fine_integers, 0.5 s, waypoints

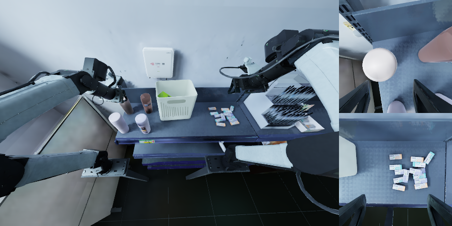R 269 -349 257, 42 1 -91, 2 -100 0, 84. L 314 259 175, 54 -10 -84, -19 -98 0, 56. Camera -83 3 553, 61 -3 -79, -3 -100 2
26912,-34887,25690,-30608,-245,-6701,8370,31437,25876,17543,29515,-2791,8809,5598

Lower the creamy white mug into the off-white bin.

26887,-34880,25695,-30607,-247,-6703,8390,31248,27315,17527,29700,-1666,9189,5561
